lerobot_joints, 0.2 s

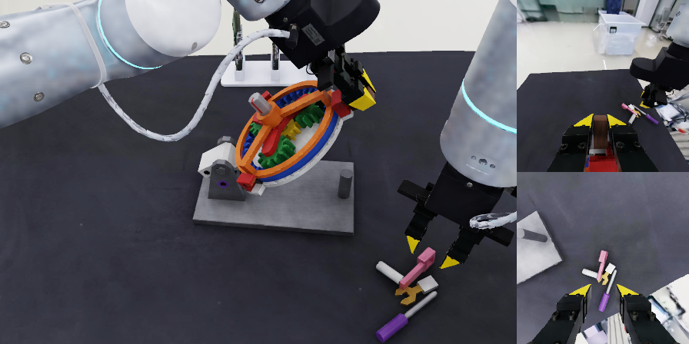R joints 55 -26 -33 135 -33 44 85, 481 -206 108, 1 8 -100, -59 -80 -7, 35. L joints -1 -60 -20 71 25 31 67, 657 -134 228, -11 -63 -77, -99 16 0, 18. Camera 128 17 686, 66 0 -75, -4 -100 -3
{"right_j1.pos": 55.2, "right_j2.pos": -25.5, "right_j3.pos": -33.0, "right_j4.pos": 135.1, "right_j5.pos": -32.9, "right_j6.pos": 44.2, "right_j7.pos": 85.2, "right_grip.pos": 42, "left_j1.pos": -1.2, "left_j2.pos": -60.3, "left_j3.pos": -20.4, "left_j4.pos": 70.8, "left_j5.pos": 25.1, "left_j6.pos": 30.8, "left_j7.pos": 66.7, "left_grip.pos": 21}

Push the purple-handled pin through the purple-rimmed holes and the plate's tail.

{"right_j1.pos": 56.8, "right_j2.pos": -29.5, "right_j3.pos": -31.5, "right_j4.pos": 133.8, "right_j5.pos": -29.4, "right_j6.pos": 42.2, "right_j7.pos": 89.5, "right_grip.pos": 41, "left_j1.pos": 4.0, "left_j2.pos": -57.1, "left_j3.pos": -24.5, "left_j4.pos": 75.2, "left_j5.pos": 21.2, "left_j6.pos": 33.4, "left_j7.pos": 70.1, "left_grip.pos": 0}
